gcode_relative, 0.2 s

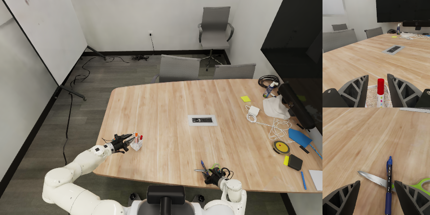R 325 -272 67, 64 38 -67, 44 -89 -8, 48. L 518 239 188, 65 -72 -25, -75 -66 -5, 27. Camera -84 2 1196, 66 3 -75, 3 -100 -2

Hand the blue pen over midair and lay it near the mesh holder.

T1 G91 G1 X-6.4 Y-21.9 Z-4.4 A-5.0 B3.4 C-4.7 S38.0
T2 G91 G1 X-0.4 Y-0.7 Z-0.6 A0.0 B0.0 C0.0 S27.8
